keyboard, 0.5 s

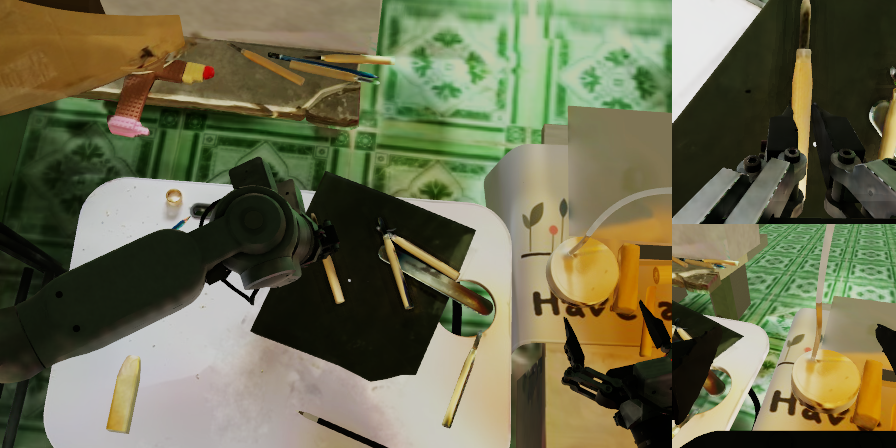R 321 1054 279, -21 25 95, 98 2 21, 92. L -17 1180 394, 24 95 22, 91 -30 28, 12. Camera 1211, 0 94 35, 100 0 0

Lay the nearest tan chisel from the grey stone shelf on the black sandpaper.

L> f12 x12
